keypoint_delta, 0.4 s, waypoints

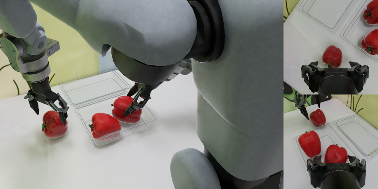R -54 698 812, -63 77 5, 8 1 100, 86. L -273 688 738, 4 100 7, 88 0 -47, 101. Camera 761, 0 63 78, 100 0 0

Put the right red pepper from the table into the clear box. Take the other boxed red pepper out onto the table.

R499403501497499486500498517 L601392459511500547474501457
